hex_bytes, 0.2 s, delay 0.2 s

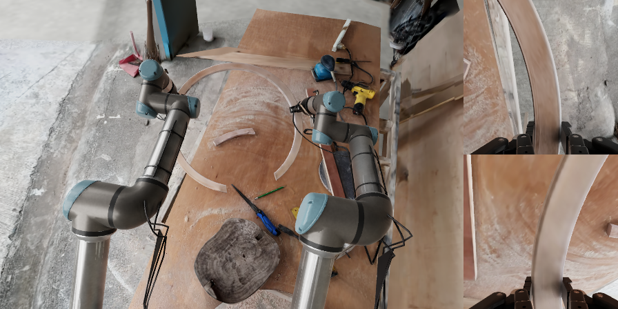R 296 972 867, -24 78 58, -95 -6 -30, 38. L -250 932 878, 10 91 40, -94 -5 35, 34. Camera 1151, 0 84 54, 100 0 0

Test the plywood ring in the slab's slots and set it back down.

8E17DC99E7FA87B819FFF8B6823A038468577EDFFF
